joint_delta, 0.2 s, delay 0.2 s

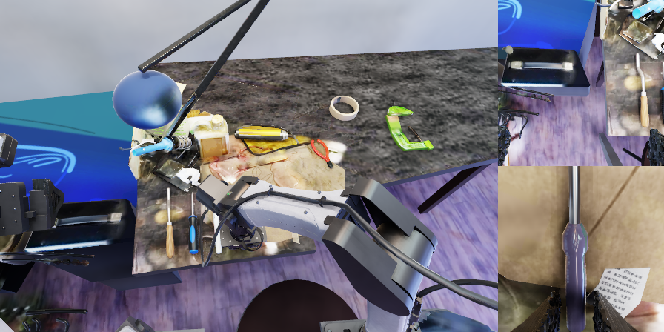R joints 50 111 71 -47 1 45, 226 35 13, 4 0 -100, 7 -100 0, 24. L joints 48 69 90 -83 23 39, 208 365 313, 58 6 -82, 5 -100 -4, 94. Camera -1 32 709, 54 -3 -84, -5 -100 0

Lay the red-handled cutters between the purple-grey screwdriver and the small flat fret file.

R432422602366499419538
